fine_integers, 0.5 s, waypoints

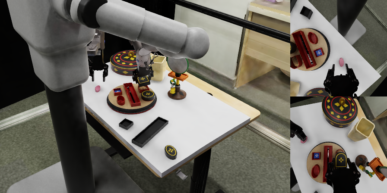R 363 11 91, 28 36 -89, 91 -40 12, 52. L 232 181 63, -22 -24 -95, -74 67 0, 44. Camera -359 -932 783, 51 66 -55, 79 -61 0
36348,1091,9142,-24164,-16349,-6693,5201,23157,18083,6302,11478,-25879,1918,4383

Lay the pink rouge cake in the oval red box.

36370,1829,7446,-24285,-16285,-6590,1084,22813,18643,5897,11215,-25866,1821,4262
